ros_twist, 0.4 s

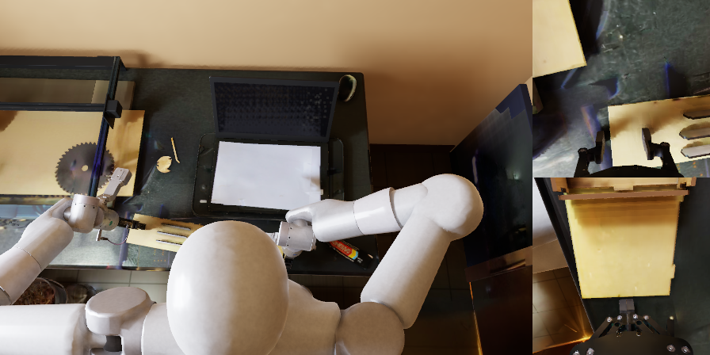R 224 -102 10, 0 3 -100, 99 -14 0, 0. L 299 367 22, 15 -16 -98, -14 -98 13, 45. Camera -2 -41 1221, 36 1 -93, 3 -100 0

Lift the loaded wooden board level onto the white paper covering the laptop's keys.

right_twist: {linear: {x: 0.001, y: 0.000, z: -0.003}, angular: {x: 0.00, y: 0.00, z: 0.00}}
right_gripper: {position: 0.000}
left_twist: {linear: {x: 0.000, y: 0.004, z: -0.005}, angular: {x: 0.01, y: 0.00, z: 0.00}}
left_gripper: {position: 0.046}
